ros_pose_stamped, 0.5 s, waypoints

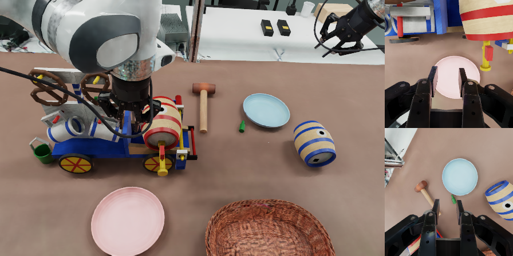R 555 -327 355, 34 23 -91, -62 -68 -40, 29. L 314 249 271, 4 11 -99, -8 -99 -11, 29. Camera -107 182 745, 65 -14 -75, -9 -99 10
right_pose: {position: {x: 0.5551, y: -0.3267, z: 0.3552}, orientation: {x: -0.908, y: 0.362, z: -0.118, w: 0.173}}
right_gripper: {position: 0.0289}
left_pose: {position: {x: 0.3139, y: 0.2487, z: 0.2714}, orientation: {x: -0.997, y: 0.040, z: -0.020, w: 0.056}}
left_gripper: {position: 0.0291}

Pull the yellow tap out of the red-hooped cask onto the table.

right_pose: {position: {x: 0.5547, y: -0.3263, z: 0.3551}, orientation: {x: -0.908, y: 0.363, z: -0.118, w: 0.175}}
right_gripper: {position: 0.0286}
left_pose: {position: {x: 0.3180, y: 0.1831, z: 0.2414}, orientation: {x: -0.999, y: 0.001, z: 0.034, w: 0.006}}
left_gripper: {position: 0.0293}
